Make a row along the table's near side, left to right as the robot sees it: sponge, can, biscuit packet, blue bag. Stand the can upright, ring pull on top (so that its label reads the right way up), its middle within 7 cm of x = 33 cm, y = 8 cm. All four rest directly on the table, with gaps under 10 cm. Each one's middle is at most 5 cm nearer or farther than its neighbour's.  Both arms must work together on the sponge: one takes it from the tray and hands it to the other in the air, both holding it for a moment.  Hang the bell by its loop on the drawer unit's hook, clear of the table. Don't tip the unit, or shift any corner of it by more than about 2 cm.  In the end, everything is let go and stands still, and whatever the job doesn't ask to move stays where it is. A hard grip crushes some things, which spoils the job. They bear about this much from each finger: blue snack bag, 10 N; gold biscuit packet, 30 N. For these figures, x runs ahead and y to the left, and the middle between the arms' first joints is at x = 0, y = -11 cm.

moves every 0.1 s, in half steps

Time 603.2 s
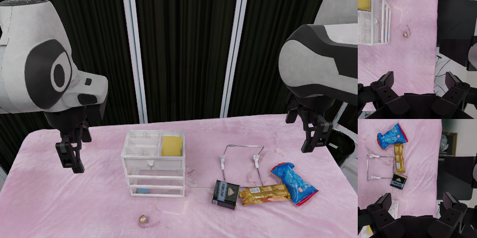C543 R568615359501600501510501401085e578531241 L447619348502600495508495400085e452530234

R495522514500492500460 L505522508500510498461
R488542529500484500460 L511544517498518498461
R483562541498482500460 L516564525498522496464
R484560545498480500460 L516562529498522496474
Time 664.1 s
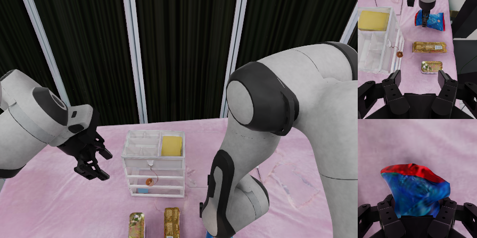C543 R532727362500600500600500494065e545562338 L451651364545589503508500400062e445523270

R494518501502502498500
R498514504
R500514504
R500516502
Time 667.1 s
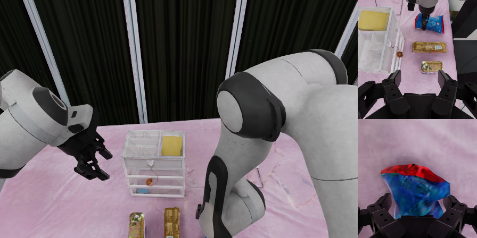C543 R532730362501600501600499493085e543565338 L451651364545589503508500400062e445523270

R500454498
R500450498
R498440500
R496430502
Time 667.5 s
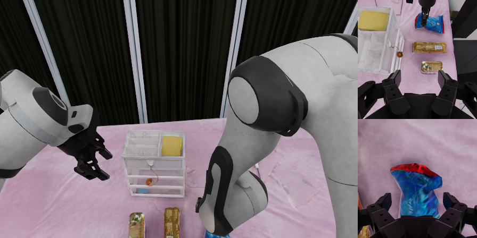C543 R531719363501600501600499493085e546555332 L451651364545589503508500400062e445523270

R494416505
R489412509498498502500
R483408517
R478406522
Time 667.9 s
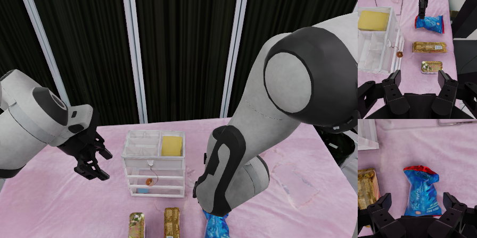C543 R528700366500600501600500493085e553541320 L451651364545589503508500400062e445523270

R472408528
R465410531
R460416541500498500500
R456420546
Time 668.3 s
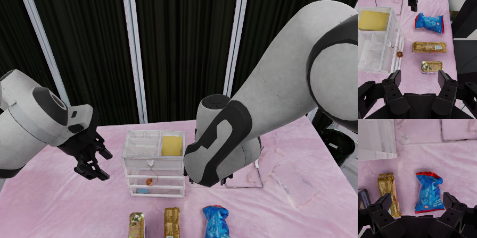C543 R520681374500600501600501494085e558533309 L451651364545589503508500400062e445523270

R449432552
R445438558
R449454554
R454468548498498498500
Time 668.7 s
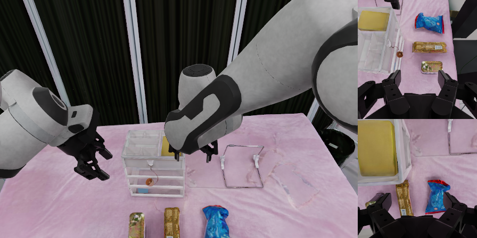C543 R509669385500600501600501495085e558532308 L451651364545589503508500400062e445523270

R458478543
R456482548
R456482550
R456488550
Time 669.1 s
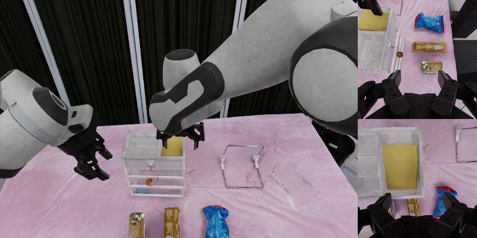C543 R499665395500600500600500495085e554536313 L451651364545589503508500400062e445523270

R460494547
R467496539
R473498532
R480498524
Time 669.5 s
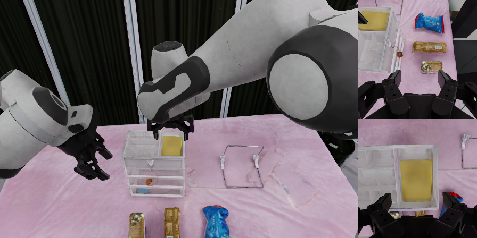C543 R492664402500600500600500495085e551540319 L451651364545589503508500400062e445523270

R484500521
R489502517
R491504515
R491502513
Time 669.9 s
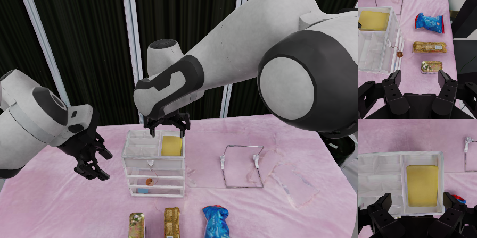C543 R489664405500600500600500495085e549543321 L451651364545589503508500400062e445523270

R491502513
R491502513
R491502513500498500500
R495502508
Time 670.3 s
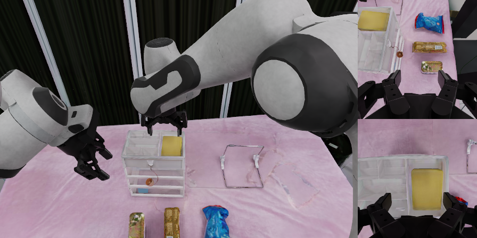C543 R487664407500600500600500496085e548544323 L451651364545589503508500400062e445523270

R500500504
hold
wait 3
R516502499
R527506494
